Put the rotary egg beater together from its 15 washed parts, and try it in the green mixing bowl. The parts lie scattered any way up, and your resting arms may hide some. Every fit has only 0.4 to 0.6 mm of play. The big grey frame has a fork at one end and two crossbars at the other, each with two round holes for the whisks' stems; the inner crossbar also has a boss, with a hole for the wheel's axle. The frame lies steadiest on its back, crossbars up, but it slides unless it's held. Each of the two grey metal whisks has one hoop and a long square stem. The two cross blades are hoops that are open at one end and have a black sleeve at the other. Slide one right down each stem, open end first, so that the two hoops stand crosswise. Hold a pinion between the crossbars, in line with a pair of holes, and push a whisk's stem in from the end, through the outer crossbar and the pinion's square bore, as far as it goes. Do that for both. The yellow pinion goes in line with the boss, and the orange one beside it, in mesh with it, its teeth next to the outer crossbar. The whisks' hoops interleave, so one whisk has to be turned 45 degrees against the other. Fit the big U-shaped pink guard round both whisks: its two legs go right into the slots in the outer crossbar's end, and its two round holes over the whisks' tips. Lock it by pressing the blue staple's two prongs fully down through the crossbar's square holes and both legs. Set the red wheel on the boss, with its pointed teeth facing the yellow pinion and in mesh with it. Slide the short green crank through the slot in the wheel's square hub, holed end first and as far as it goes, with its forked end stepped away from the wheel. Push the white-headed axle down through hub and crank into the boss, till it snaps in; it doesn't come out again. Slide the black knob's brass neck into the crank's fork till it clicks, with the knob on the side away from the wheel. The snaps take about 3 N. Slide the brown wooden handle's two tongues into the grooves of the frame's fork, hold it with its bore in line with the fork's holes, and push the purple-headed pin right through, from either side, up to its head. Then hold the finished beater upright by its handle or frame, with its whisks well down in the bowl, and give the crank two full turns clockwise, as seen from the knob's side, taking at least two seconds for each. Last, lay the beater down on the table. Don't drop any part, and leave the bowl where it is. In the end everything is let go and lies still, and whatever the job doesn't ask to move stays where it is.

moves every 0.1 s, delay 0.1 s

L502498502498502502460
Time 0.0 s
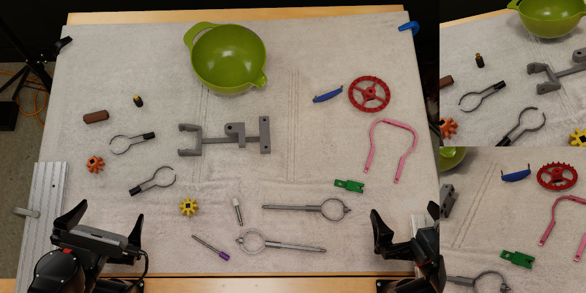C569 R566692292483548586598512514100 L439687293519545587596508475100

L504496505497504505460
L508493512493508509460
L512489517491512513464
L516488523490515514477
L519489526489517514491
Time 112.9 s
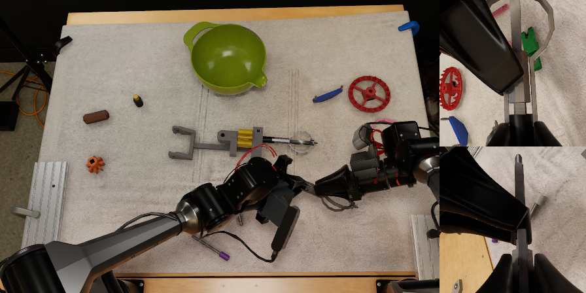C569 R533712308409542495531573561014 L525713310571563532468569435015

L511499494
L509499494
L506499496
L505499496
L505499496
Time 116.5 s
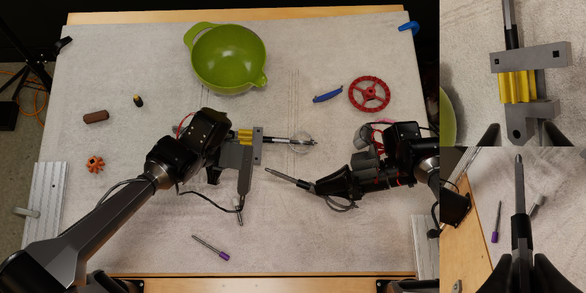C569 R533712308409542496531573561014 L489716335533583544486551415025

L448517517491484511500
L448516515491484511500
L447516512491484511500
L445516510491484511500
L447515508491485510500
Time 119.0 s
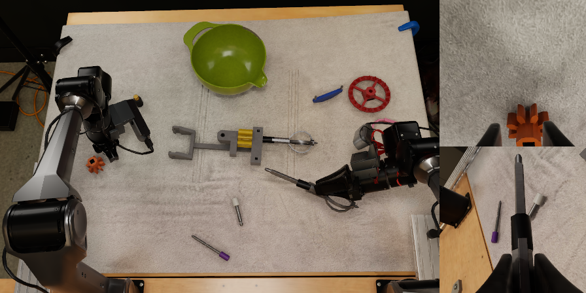C569 R533712308409542496531573561014 L416728339479598496546506412025

L482502485493496503500
L481502485493495503500
L482503485493496503500
L484503486493496503500
L486502487494497503500
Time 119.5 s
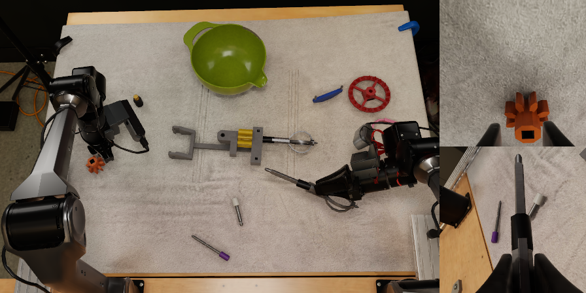C569 R533712308409542496531573561014 L413728338479597492549504413025

L489502488494498502500
L490502488495498502500
L490502489495498502500
L490502489495499502500
L492502490496499502500
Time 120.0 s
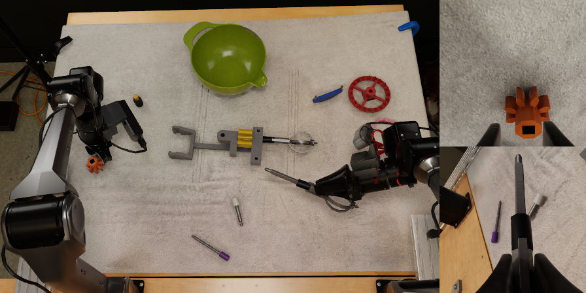C569 R533712308409542496531573561014 L412728337478597490551503414025

L496501493497500501500
L498501496
L500502497
L500502498
L501501499
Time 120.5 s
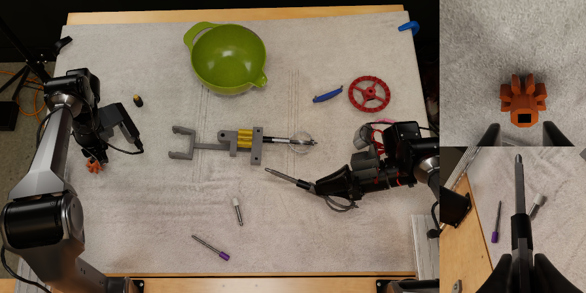C569 R533712308409542496531573561014 L410728336477597488552501414025

hold
hold
hold
L498511498500500500529
L496520496500500500529
L494525496500501500517
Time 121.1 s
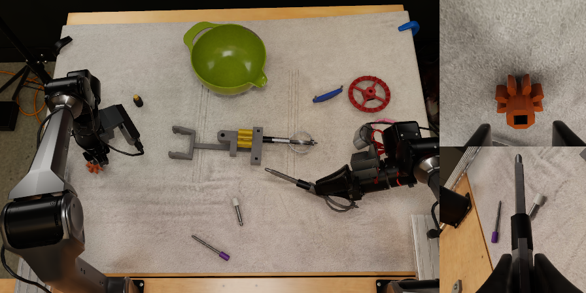C569 R533712308409542496531573561014 L410730334477596486551500414045

L495517500
L495513502
L496511503
L496512502
L497511501
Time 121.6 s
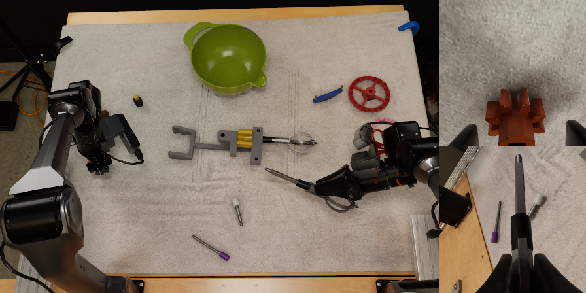C569 R533712308409542496531573561014 L408737333477596486550499414054

L497510502
L497509502
L497509502
L497508502
L498505502
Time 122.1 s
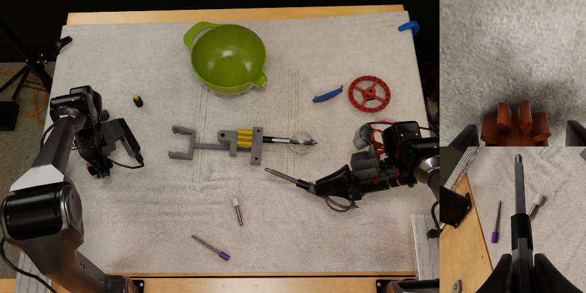C569 R533712308409542496531573561014 L407741332477596486550499414054

L499503502
L499501503
L499500503
L499500503
L499500503
L499500502
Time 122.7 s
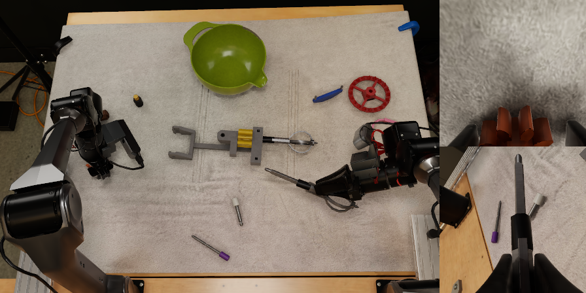C569 R533712308409542496531573561014 L407742332477596486550500414054

hold
hold
hold
hold
L500500500500500500460
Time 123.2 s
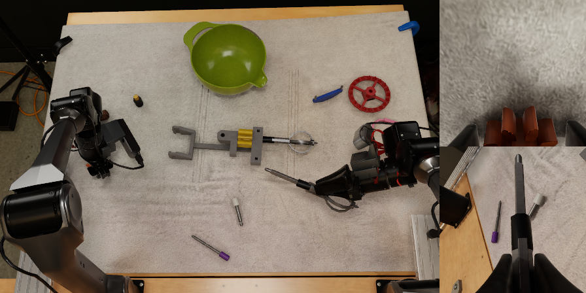C569 R533712308409542496531573561014 L407742333477596487550500414054

L500500500500500500460
L500500500500500500460
L500500500500500500461
L500500500500500500461
hold
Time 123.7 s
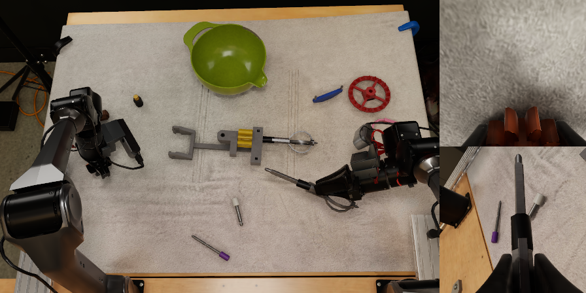C569 R533712308409542496531573561014 L407742333477596487550500414040

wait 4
L500493500
L501487500
L503479502501500497490
L505472505503500494490
L510474511507501488490
L514481515510502483490
L518488518512503479490
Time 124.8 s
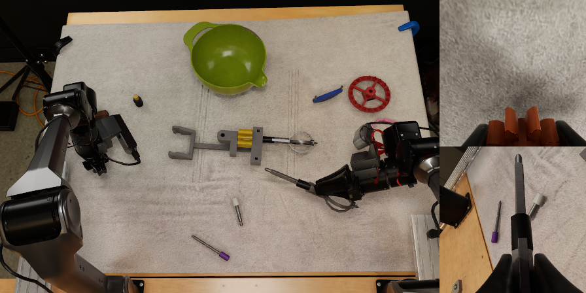C569 R533712308409542496531573561014 L408737333483598488550498413040

L520491520513503478490
L520491522514502478490
L520491523514502477490
L520490523514503477490
L520490522514503477490
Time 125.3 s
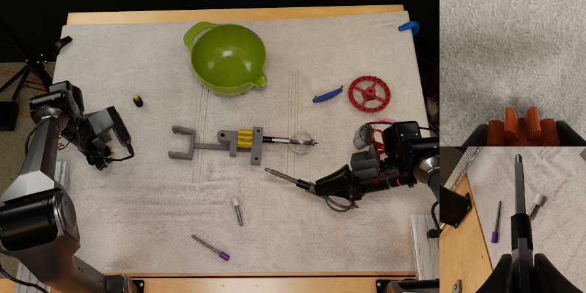C569 R533712308409542496531573561014 L415736339512599501547495412040

L521491522514503477490
L521493522514503477490
L521494521513503477490
L521494520513503477490
L520494519512503476490
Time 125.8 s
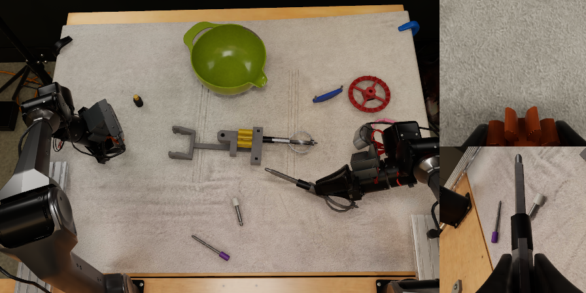C569 R533712308409542496531573561014 L422735346541590516543496410040

L520494519512503476490
L520493519512503476490
L520491520513503476490
L520490520513502476490
L519490521513502476490
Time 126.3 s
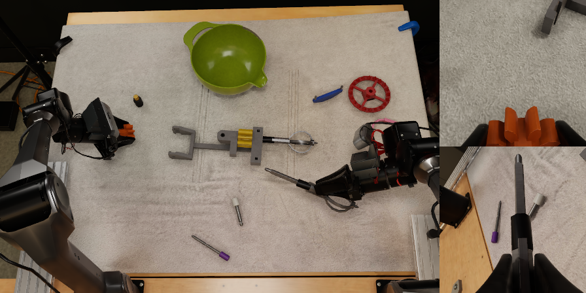C569 R533712308409542496531573561014 L430735352566570525539496408040

L519490521513503477490
L519489520513503477490
L519489519513503477490
L519490519513503477490
L516496516510503481490
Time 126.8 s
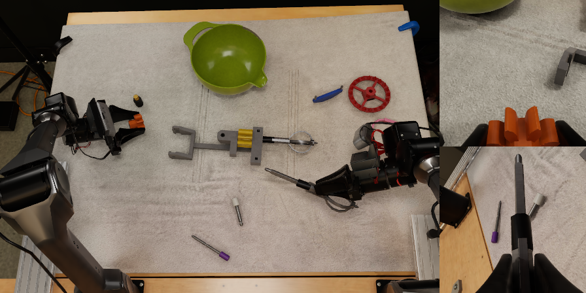C569 R533712308409542496531573561014 L436735358584544532537498407040

L511500512507502486490
L508501508505501491490
L506500507504501493490
L505501505503501495490
L505503502501501495490
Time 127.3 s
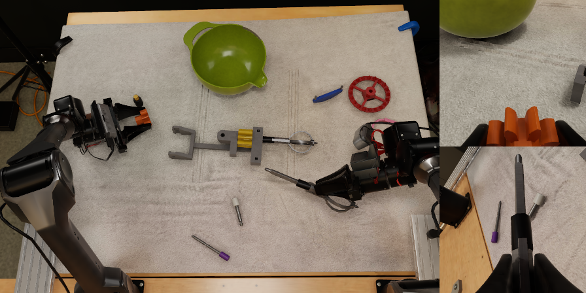C569 R533712308409542496531573561014 L439737362589530534536501407040

L505503501501501496490
L505502501501501497490
L505500500501501497490
L504500500500501497490
L504500499499501497490
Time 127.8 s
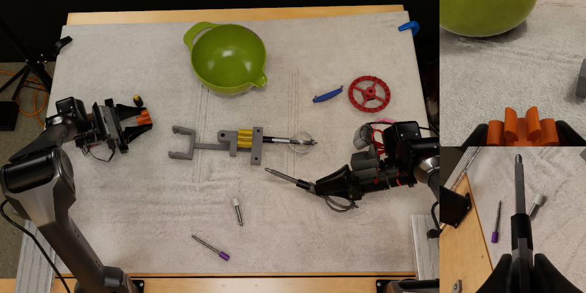C569 R533712308409542496531573561014 L439739362590528535536502407040

L504499499499501497490
L504499499
L504500499
L504499499
L503499500
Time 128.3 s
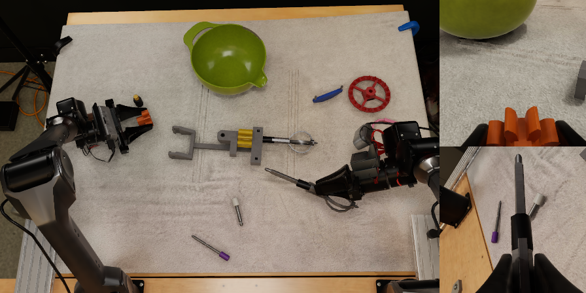C569 R533712308409542496531573561014 L440739362590526534535501406040

L502500500
hold
hold
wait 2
L500500500500500500514
L500501499500500500514
